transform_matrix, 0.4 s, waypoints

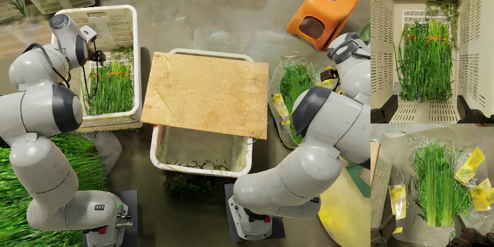R 463 -684 538, 20 1 -98, 0 -100 -1, 88. L 655 361 459, 13 0 -99, 4 -100 0, 88. Camera -27 -32 1526, 32 -2 -95, -7 -100 0
right matrix: 0.979 0.000 0.202 0.463 -0.002 -1.000 0.007 -0.684 0.202 -0.007 -0.979 0.538; gripper: 0.088
left matrix: 0.991 0.042 0.131 0.655 0.042 -0.999 0.001 0.361 0.131 0.005 -0.991 0.459; gripper: 0.088

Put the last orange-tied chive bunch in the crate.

right matrix: 0.980 0.000 0.201 0.463 -0.002 -1.000 0.007 -0.684 0.201 -0.007 -0.980 0.538; gripper: 0.087
left matrix: 0.990 0.018 0.139 0.666 0.018 -1.000 0.002 0.361 0.139 0.001 -0.990 0.462; gripper: 0.087
